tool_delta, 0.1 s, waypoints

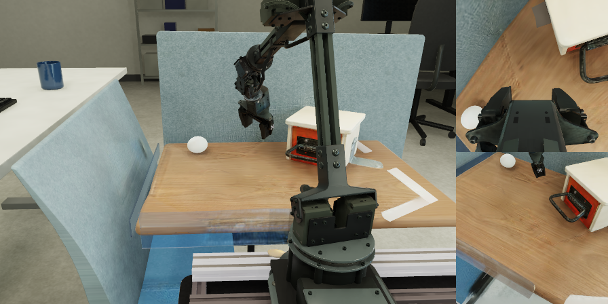R 66 261 795, 15 89 42, 67 22 -71, 56. Camera 349, 0 38 93, 100 0 0

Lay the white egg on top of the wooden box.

R472457501500488513501
